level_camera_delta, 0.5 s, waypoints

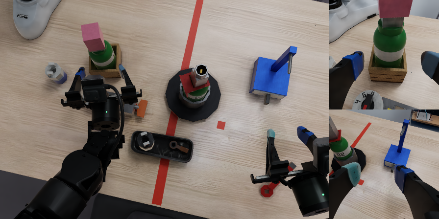R 218 609 77, -13 47 88, 99 1 14, 47. L -140 716 232, -13 30 95, 99 1 13, 72. Camera 821, 0 98 19, 100 0 0

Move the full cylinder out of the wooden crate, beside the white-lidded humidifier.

R500500500500500500501 L497519540498500501499
